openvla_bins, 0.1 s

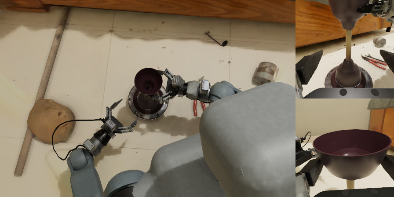R -2 -60 1114, -98 -15 15, 18 -95 24, 94. L -68 36 1161, 67 -71 19, 74 65 -18, 101. Camera 1364, 0 -25 -97

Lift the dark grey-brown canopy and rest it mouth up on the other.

128 128 129 128 128 128 196 128 128 128 128 128 128 255
